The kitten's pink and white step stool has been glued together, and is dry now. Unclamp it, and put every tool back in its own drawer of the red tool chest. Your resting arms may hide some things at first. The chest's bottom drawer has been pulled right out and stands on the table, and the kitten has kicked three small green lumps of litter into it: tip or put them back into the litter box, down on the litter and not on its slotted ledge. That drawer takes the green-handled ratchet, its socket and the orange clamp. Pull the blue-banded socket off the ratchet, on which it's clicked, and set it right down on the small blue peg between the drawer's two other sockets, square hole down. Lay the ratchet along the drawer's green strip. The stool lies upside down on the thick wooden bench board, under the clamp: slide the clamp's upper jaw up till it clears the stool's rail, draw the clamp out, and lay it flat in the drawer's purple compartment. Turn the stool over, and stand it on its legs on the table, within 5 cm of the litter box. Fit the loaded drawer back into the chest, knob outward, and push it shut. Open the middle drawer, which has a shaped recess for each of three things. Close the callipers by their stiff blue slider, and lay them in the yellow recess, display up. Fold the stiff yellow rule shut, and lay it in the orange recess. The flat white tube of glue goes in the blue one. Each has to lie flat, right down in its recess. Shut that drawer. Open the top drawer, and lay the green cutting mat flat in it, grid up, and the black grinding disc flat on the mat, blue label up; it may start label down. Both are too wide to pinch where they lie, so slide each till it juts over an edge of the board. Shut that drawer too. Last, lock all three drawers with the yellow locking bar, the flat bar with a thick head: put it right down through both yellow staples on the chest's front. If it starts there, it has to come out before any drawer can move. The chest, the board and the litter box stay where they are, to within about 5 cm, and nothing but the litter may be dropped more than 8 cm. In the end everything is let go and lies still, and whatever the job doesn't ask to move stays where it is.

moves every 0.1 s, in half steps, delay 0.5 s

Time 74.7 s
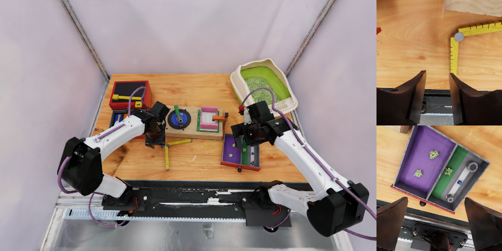C559 R556680335489592536596500529086 L461696334498598517600502503037

L487504505503492506500
L487504505503494504500
L488504502
L492502501
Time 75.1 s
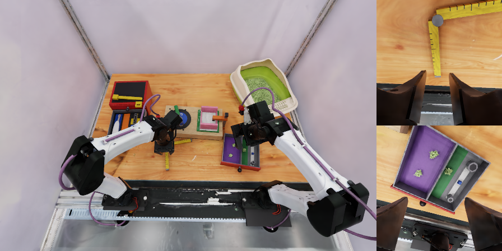C559 R556680335489592536596500529086 L467698329497598517600502506037

L496498503
L499498504
L498498502
hold
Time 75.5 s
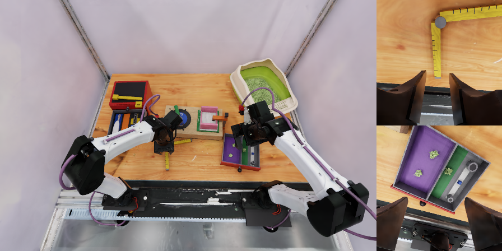C559 R556680335489592536596500529086 L466698329495598518600504509037

hold
hold
hold
hold
